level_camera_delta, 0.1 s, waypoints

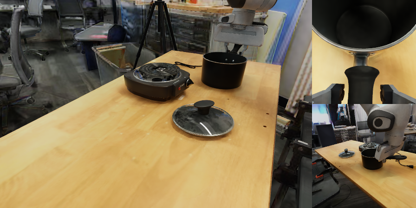R 338 229 903, -11 98 -16, -82 0 57, 44. Camera 323, 0 47 88, 100 -1 0

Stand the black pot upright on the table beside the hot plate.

R505459505498500500525
